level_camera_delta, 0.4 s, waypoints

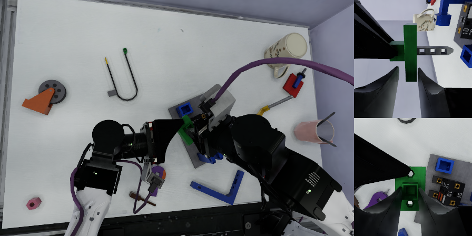R 157 486 35, -50 71 49, 79 13 61, 22. L 124 513 44, 99 10 12, -10 99 -7, 26. Camera 700, 23 97 12, 97 -23 0

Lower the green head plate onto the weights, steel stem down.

R499497499500500500478 L472500493499500501501
